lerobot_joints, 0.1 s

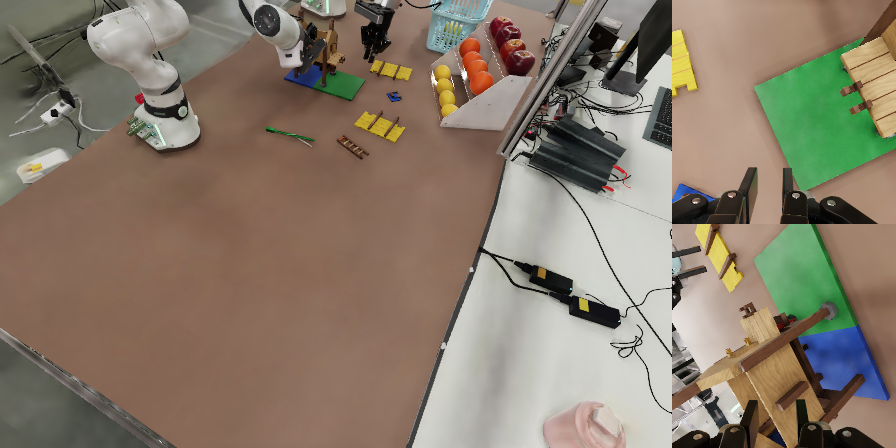R joints -14 -20 59 -155 102 125 -14, 244 -106 193, -13 79 -60, -38 -60 -71, 30. L joints -7 25 -40 -120 4 146 65, 404 66 129, -9 -26 -96, -94 35 -1, 23. Camera 861 -1141 862, -23 53 -82, 88 47 6
{"right_j1.pos": -13.6, "right_j2.pos": -20.3, "right_j3.pos": 58.7, "right_j4.pos": -155.3, "right_j5.pos": 101.9, "right_j6.pos": 124.9, "right_j7.pos": -14.5, "right_grip.pos": 33, "left_j1.pos": -7.0, "left_j2.pos": 25.4, "left_j3.pos": -39.9, "left_j4.pos": -120.0, "left_j5.pos": 3.6, "left_j6.pos": 145.7, "left_j7.pos": 65.4, "left_grip.pos": 26}

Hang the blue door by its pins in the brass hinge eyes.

{"right_j1.pos": -15.9, "right_j2.pos": -19.2, "right_j3.pos": 58.7, "right_j4.pos": -153.6, "right_j5.pos": 100.0, "right_j6.pos": 123.8, "right_j7.pos": -29.3, "right_grip.pos": 33, "left_j1.pos": -11.5, "left_j2.pos": 21.8, "left_j3.pos": -34.6, "left_j4.pos": -125.7, "left_j5.pos": 4.3, "left_j6.pos": 156.2, "left_j7.pos": 50.4, "left_grip.pos": 26}
